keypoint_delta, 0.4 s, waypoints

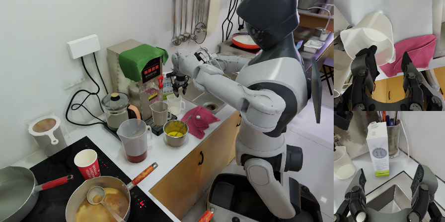R 128 750 1343, -97 14 -18, -18 0 98, 89. L 83 793 1128, 0 100 1, 91 0 41, 41. Camera 925, 0 64 77, 100 0 0

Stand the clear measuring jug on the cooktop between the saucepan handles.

R500500500501500496499500505 L501536500497500499506501503
